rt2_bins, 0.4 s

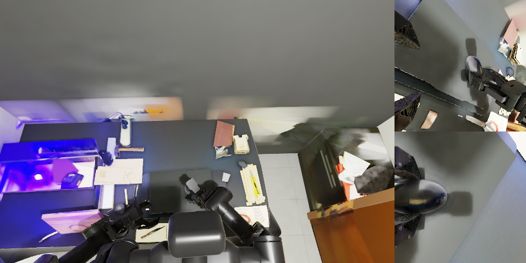R 340 13 48, 36 30 -88, 64 -77 0, 54. L 232 209 111, 38 -62 -68, -85 -52 0, 75. Camera 57 -10 1467, 43 -1 -90, -3 -100 0

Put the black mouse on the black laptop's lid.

0 128 128 128 128 128 128 31 128 128 128 128 128 128 53
